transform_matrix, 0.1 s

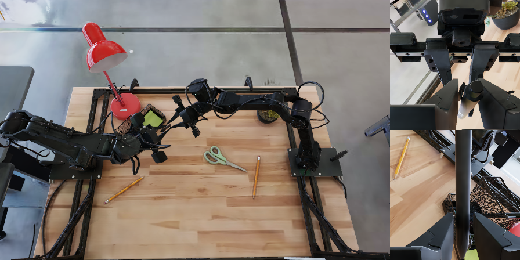R 113 103 167, -32 85 -41, 75 49 44, 14. L 68 117 227, 63 -72 -29, -75 -48 -45, 12. Camera -305 23 1026, 42 -2 -91, -2 -100 1
right matrix: -0.581 0.749 -0.319 0.113 0.165 0.492 0.855 0.103 0.797 0.444 -0.410 0.167; gripper: 0.014
left matrix: -0.187 -0.754 0.630 0.068 -0.500 -0.479 -0.722 0.117 0.845 -0.450 -0.287 0.227; gripper: 0.012

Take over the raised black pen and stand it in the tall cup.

right matrix: -0.581 0.748 -0.321 0.113 0.164 0.494 0.854 0.103 0.797 0.444 -0.410 0.166; gripper: 0.034
left matrix: -0.186 -0.753 0.631 0.068 -0.500 -0.480 -0.721 0.117 0.846 -0.450 -0.288 0.227; gripper: 0.000
